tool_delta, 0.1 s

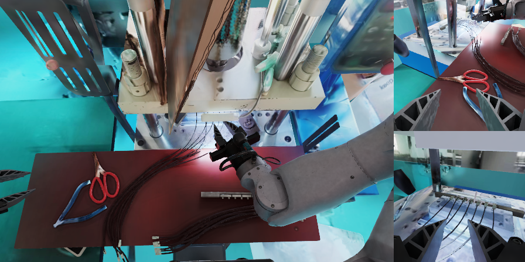R 65 608 313, -40 24 89, 91 -2 41, 26. L -396 566 135, 74 50 45, 52 0 -86, 45. Camera 692, 0 90 43, 100 0 0

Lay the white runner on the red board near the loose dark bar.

R506516542483503505499 L500500500500500500501
